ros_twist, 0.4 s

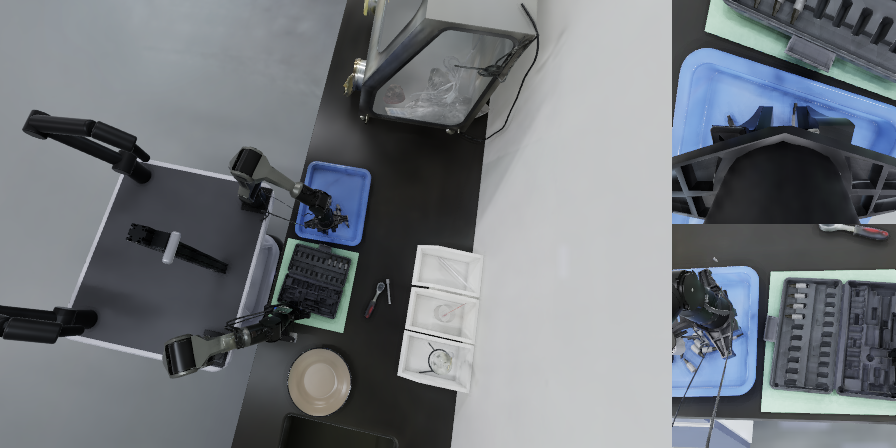R 255 -84 57, 11 39 -92, 99 5 14, 0. L 323 218 60, 18 -14 -97, -94 -33 -12, 21. Camera 400 -88 1337, -4 25 -97, 98 20 1

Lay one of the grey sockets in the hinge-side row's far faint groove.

right_twist: {linear: {x: 0.000, y: 0.000, z: 0.000}, angular: {x: 0.00, y: 0.00, z: 0.00}}
right_gripper: {position: 0.000}
left_twist: {linear: {x: -0.012, y: 0.003, z: -0.067}, angular: {x: 0.03, y: 0.19, z: 0.00}}
left_gripper: {position: 0.021}
